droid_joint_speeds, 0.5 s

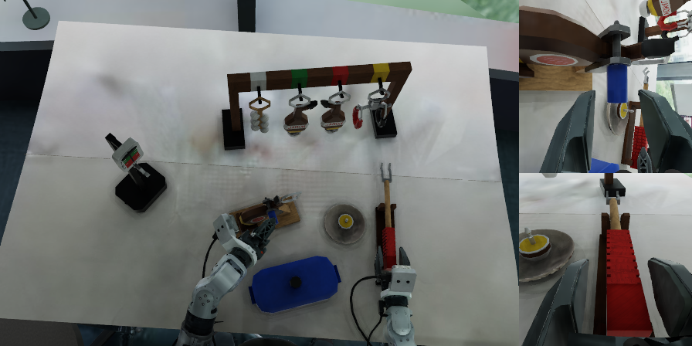R joints 3 -50 20 3 50 -20 -10, 323 -270 53, 98 1 -18, 1 -100 1, 45. L joints -26 7 -7 -16 -96 29 53, 356 16 99, 78 -47 -42, 18 -48 86, 32. Camera 73 27 1132, 37 1 -93, 6 -100 1

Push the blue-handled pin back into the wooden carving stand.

[0.12, -0.17, -0.08, -0.28, 0.10, 0.08, -0.11, 0.44, 0.09, -0.07, 0.14, -0.18, -0.07, 0.15, 0.14, 0.61]
